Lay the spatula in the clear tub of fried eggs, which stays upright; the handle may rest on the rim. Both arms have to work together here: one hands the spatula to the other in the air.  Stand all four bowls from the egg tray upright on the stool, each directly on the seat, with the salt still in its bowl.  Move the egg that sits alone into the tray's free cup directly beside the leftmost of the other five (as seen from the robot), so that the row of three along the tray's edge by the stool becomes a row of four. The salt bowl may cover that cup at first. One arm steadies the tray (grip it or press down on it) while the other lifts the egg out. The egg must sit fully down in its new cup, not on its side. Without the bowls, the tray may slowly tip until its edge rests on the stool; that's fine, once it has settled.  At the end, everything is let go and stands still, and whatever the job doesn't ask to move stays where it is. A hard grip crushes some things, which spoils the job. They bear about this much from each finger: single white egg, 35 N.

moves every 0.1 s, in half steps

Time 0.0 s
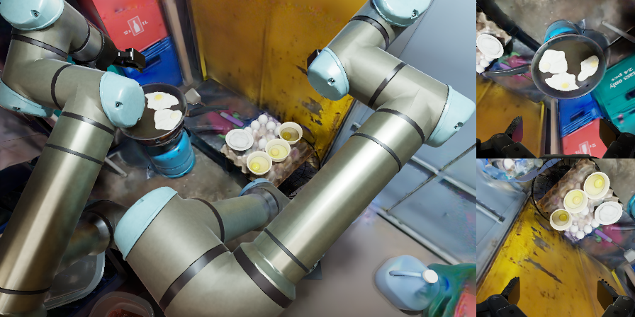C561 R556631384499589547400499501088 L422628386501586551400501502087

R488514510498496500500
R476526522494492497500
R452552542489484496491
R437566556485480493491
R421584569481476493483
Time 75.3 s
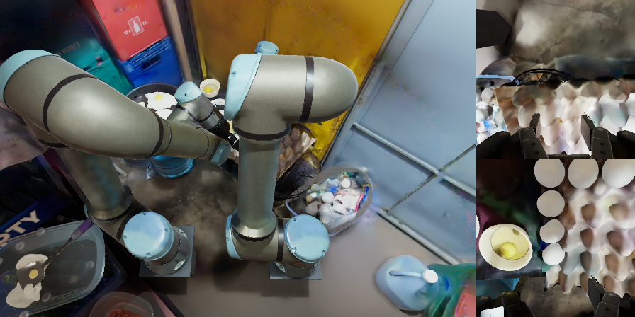C561 R499730417476594476569500428070 L495725382549586489444542572050

done
